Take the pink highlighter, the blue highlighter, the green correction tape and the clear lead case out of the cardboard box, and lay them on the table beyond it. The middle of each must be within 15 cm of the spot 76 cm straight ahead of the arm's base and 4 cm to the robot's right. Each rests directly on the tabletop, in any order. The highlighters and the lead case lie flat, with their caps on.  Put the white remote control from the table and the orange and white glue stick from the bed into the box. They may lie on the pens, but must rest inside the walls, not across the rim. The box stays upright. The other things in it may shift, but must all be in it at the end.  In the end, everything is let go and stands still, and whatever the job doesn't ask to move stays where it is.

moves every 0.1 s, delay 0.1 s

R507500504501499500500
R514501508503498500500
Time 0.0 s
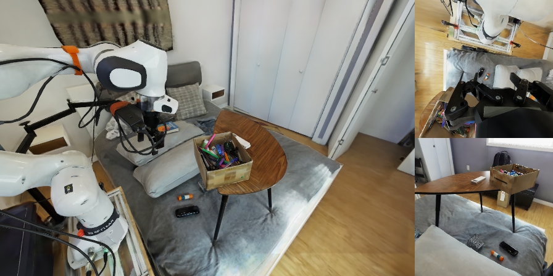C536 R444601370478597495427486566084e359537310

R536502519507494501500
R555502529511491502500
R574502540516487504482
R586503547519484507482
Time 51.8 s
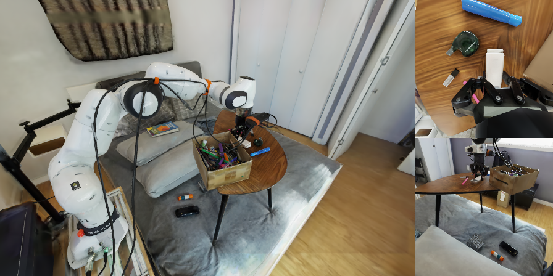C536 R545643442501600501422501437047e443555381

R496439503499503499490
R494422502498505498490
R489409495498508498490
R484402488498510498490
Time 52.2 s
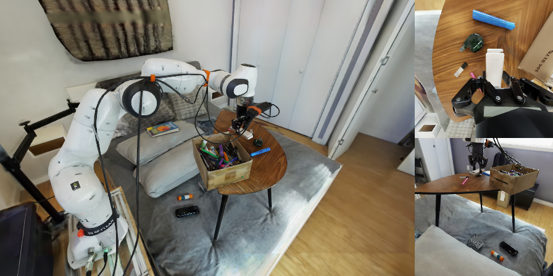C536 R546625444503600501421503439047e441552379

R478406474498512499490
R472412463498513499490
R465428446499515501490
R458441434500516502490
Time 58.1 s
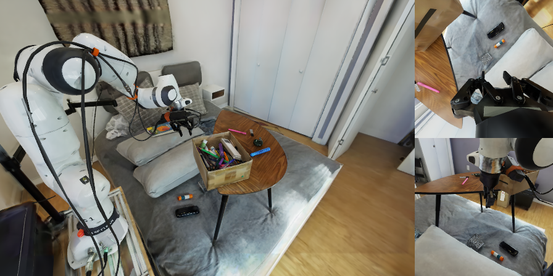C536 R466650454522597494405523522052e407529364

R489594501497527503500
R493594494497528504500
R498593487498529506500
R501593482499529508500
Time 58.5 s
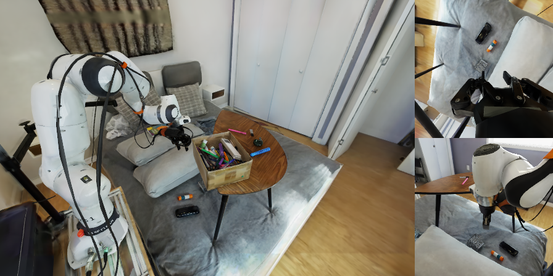C536 R461674452516598487412521544052e413536377

R503592476500530510500
R504591472501531511500
R506590468502531511500
R506590465503531512500
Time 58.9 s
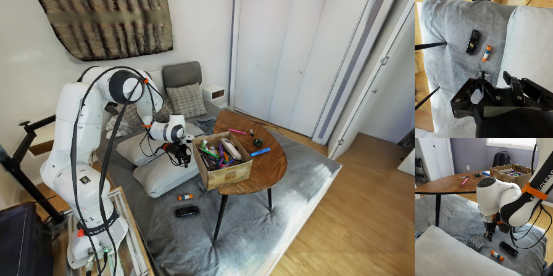C536 R461705442502599484430512570052e424549389

R505584466504529511500
R503578469505527511500
R501559479505521509500
R500543489504516507500
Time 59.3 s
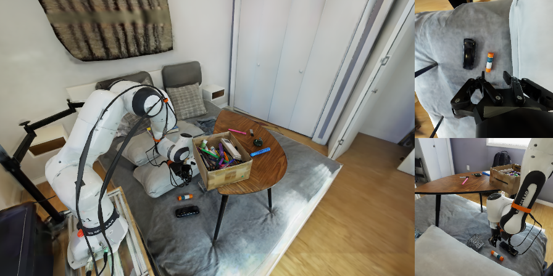C536 R463728429489599489451505587052e437561392

R499524499503509505500
R498511506502505504500
R497503509502502503500
R497500508502501503500
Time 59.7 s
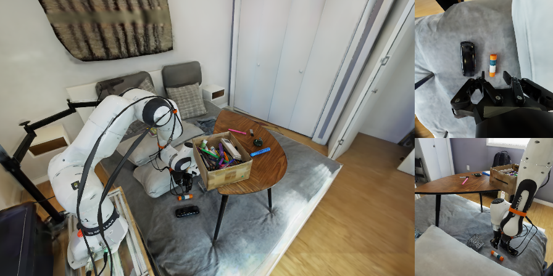C536 R463734428487599491457502590052e443567392

R498500506501501503500
R498501504501501503500
R499501502
hold
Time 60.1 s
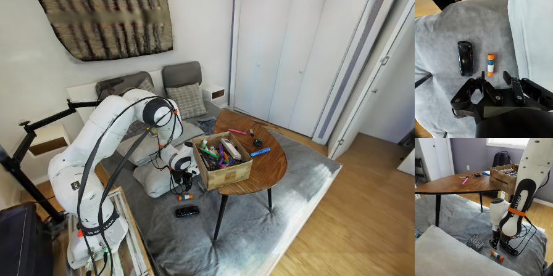C536 R463733430486599493458500591052e443568392

R499501499
R499501499
hold
hold
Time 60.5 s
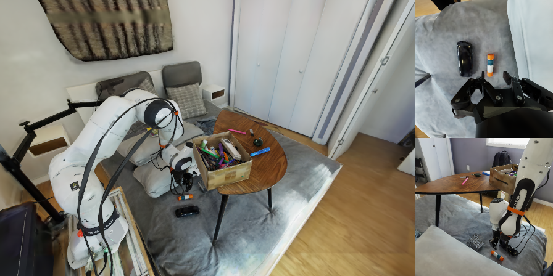C536 R463734429484598493458500591052e444568391

hold
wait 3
R499505499
R499511499
R498527500499499501500
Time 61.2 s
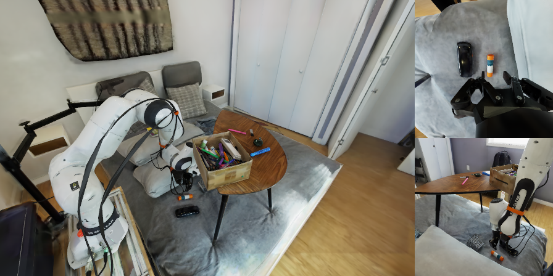C536 R462734429483598493458500591052e444569392

R498542501499498502500
R497556501499498502500
R497564502499498502500
R498560502
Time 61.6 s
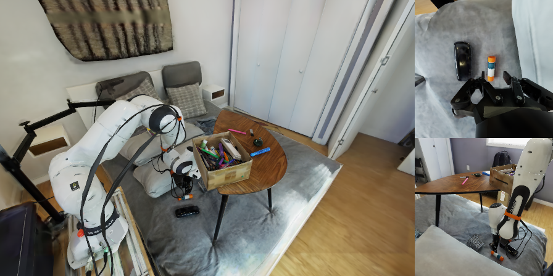C536 R461744428481598491457500590052e447576394

R500552503
R502538505
R504527506
R505516506501499497500
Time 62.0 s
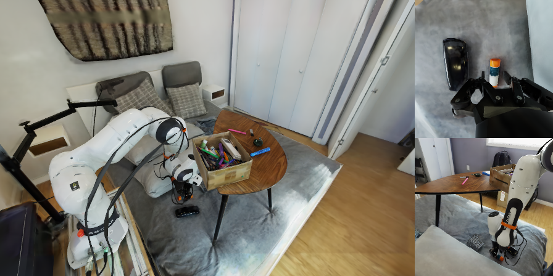C536 R459758428478597489456500590052e449589396

R506509505501499497500
R505505503501499497500
R505503502501499497500
R504502501501499497500
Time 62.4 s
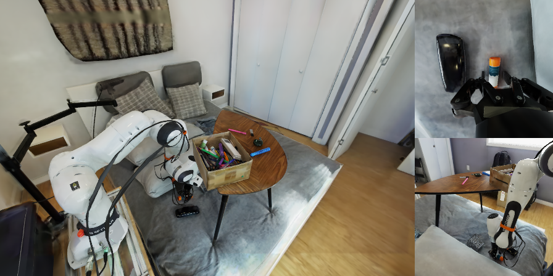C536 R459760429478597490456499590052e450592397

R504502500501499497500
R503502500500499497460
R502501499500499498460
R501500499500500499460
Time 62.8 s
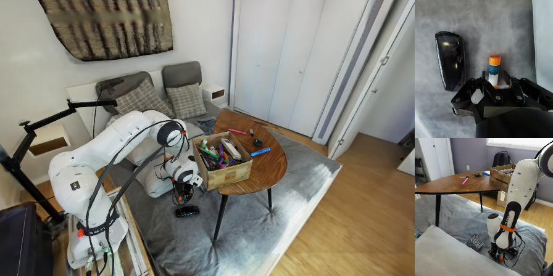C536 R460760429479597490456500590044e449593397

R501500499500500499461
R501499499500500500471
R500499499500500500472
R500499498500500500472
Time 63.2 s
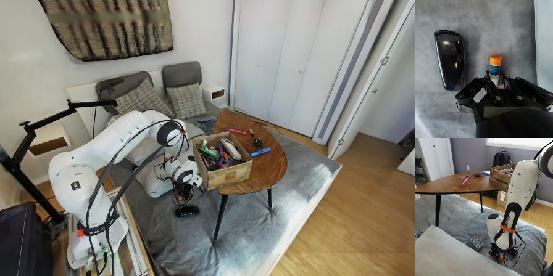C536 R460761429480598490455500589028e449593398

R500499498500500500472
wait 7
R500491499
R500484499
R499465500
R497448502500499500490
R490425505499495499490
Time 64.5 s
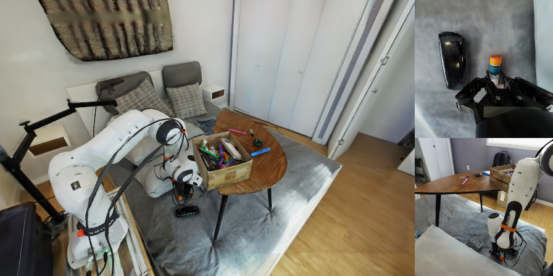C536 R461758429481598490455500589028e448589397

R483408507498491498490
R475396506497486497490
R470389504497484497490
R470387498497482495490
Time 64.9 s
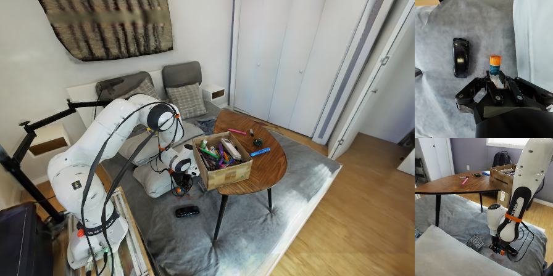C536 R458733433486598490445501584028e440568393

R473387493497482495490
R478388488497481494490
R481389485498480494490
R485390482499479493490
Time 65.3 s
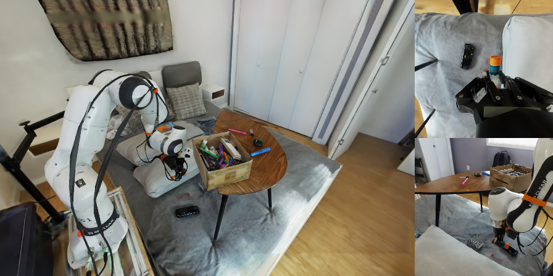C536 R452704433494599487431505572028e424545383

R487390480501478493490
R490391476502477494490
R492392474503476494490
R496393470504475494490
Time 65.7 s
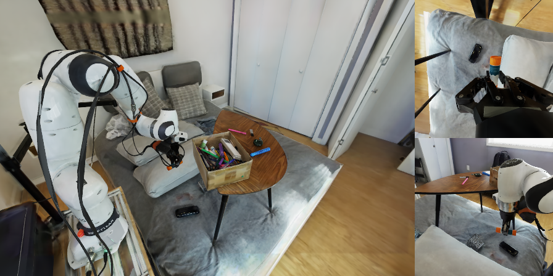C536 R451678429502599488419509558028e410530365

R499394467505475494490
R505397462506474495490
R510400458507474495490
R517405454508474497490
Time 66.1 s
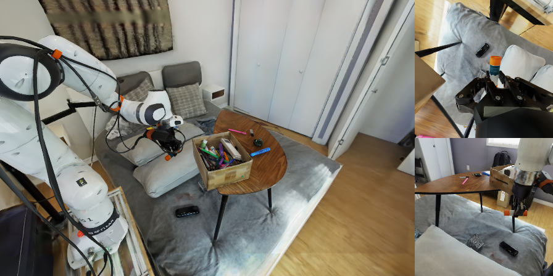C536 R453650421510599493408512538028e393524339

R521409452509473498490
R530416449509473499490
R536422447509472499490
R546433446508473501490
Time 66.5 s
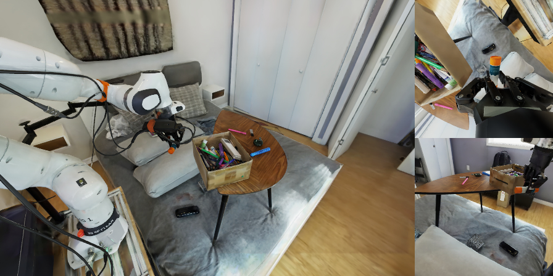C536 R462626407512599504402512515028e380528316

R554439448507473502490
R567451455505474504490
R577462461502474505490
R583479481497477506490
